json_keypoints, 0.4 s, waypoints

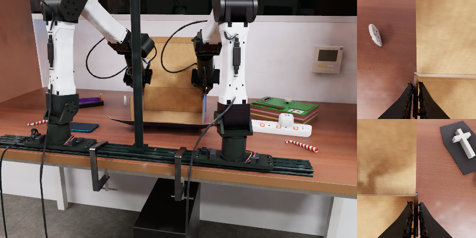R 419 -124 104, 63 3 -78, 7 -100 2, 5. L 400 131 99, 63 6 -77, 7 -100 -3, 5. Camera -749 -257 367, 93 19 -31, 20 -98 1
{"right": {"points": [344.0, -127.5, 197.1, 418.5, -111.5, 103.5, 420.1, -136.7, 104.0]}, "left": {"points": [323.9, 123.7, 191.6, 400.5, 118.5, 98.5, 398.8, 143.8, 99.1]}}

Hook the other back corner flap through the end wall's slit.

{"right": {"points": [354.6, -125.2, 195.8, 430.5, -114.4, 102.9, 431.2, -135.3, 103.4]}, "left": {"points": [346.9, 125.4, 191.1, 424.0, 118.6, 98.7, 423.4, 140.2, 99.1]}}
